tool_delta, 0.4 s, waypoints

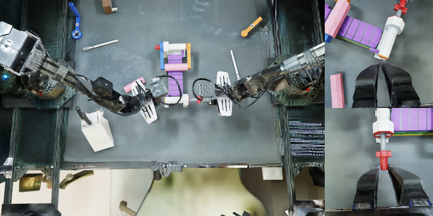R 153 974 214, -50 86 0, -3 -2 100, 14. L -17 973 210, 58 79 22, 42 -6 -91, 0. Camera 1039, -1 98 18, 100 1 0

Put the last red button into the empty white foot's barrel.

R509500504500500500486
